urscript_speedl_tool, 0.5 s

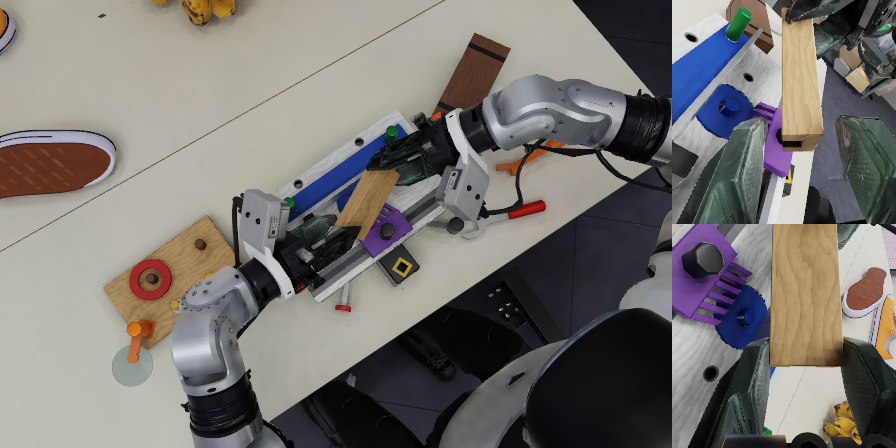R 61 613 220, -79 58 -20, -61 -77 19, 36. L 13 618 156, 76 27 59, 60 -63 -49, 38. Camera 771, 1 97 25, 100 -1 0

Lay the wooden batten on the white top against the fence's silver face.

speedl(in_tool([0.001, 0.001, -0.001, 0.00, 0.00, 0.00]), a=5) # right
rq_move(255) # right
speedl(in_tool([-0.001, -0.004, -0.075, 0.07, 0.02, 0.07]), a=5) # left
rq_move(135) # left
